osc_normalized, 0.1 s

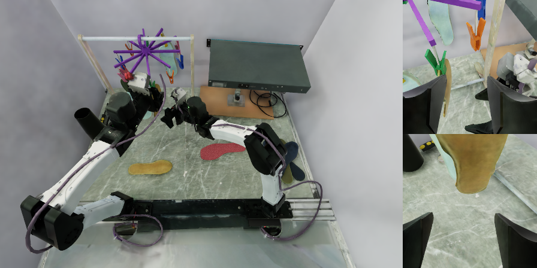R 400 137 183, 53 82 -20, 82 -56 -11, 76. L 376 161 348, 95 -32 -1, -32 -95 0, 49. Camera -123 6 856, 52 -3 -85, -2 -100 2

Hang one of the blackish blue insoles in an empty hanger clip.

[-0.030, -0.041, 0.018, 0.013, 0.007, -0.017, -0.77, 0.012, -0.026, 0.004, -0.002, 0.000, 0.047, -0.16]
